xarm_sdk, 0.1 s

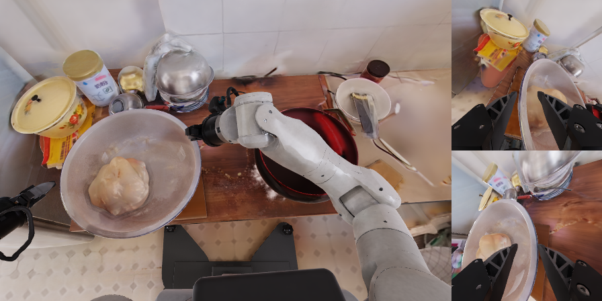R 429 93 191, 32 57 -76, 24 -82 -51, 41. L 301 484 190, 74 -21 -63, 26 -78 57, 41. Camera 103 30 784, 43 -3 -90, -7 -100 0
right.set_servo_cartesian([429.3, 93.2, 191.4, -145.9, -23.5, 1.3])
right.set_gripper_position(418)
left.set_servo_cartesian([301.1, 484.3, 189.8, 138.0, -31.6, 43.9])
left.set_gripper_position(418)

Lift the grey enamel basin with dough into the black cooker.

right.set_servo_cartesian([428.6, 94.7, 186.7, -146.0, -23.5, 1.5])
right.set_gripper_position(413)
left.set_servo_cartesian([301.5, 482.8, 184.5, 137.9, -31.6, 44.0])
left.set_gripper_position(412)
